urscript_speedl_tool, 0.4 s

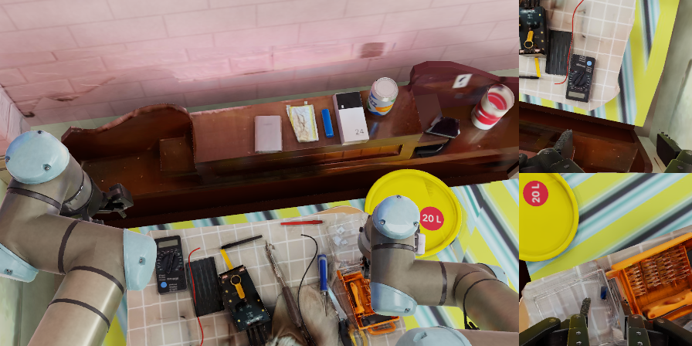R 234 1220 258, 1 100 0, -13 0 -99, 33. L -300 1007 280, 0 100 0, -94 0 -33, 88. Camera 1267, 0 94 35, 100 0 0

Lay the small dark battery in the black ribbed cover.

speedl(in_tool([0.003, -0.009, 0.015, 0.01, -0.01, 1.19]), a=5) # right
rq_move(173) # right
speedl(in_tool([0.000, 0.000, 0.000, 0.00, 0.00, 0.00]), a=5) # left
rq_move(1) # left
